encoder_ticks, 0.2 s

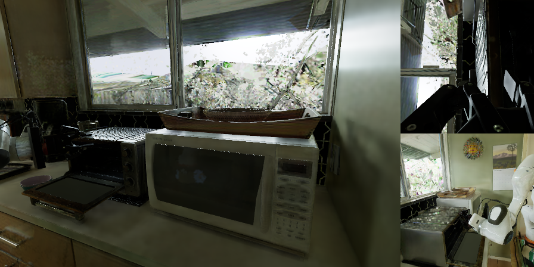R joints 22 -9 28 -146 -98 100 51, 491 203 257, 89 -46 1, 1 0 -100, 40. Camera 33 -579 428, 85 48 -19, 49 -87 -2
2301,1950,2370,385,929,3184,2624,40

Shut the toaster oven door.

2338,1932,2414,376,1013,3151,2607,40
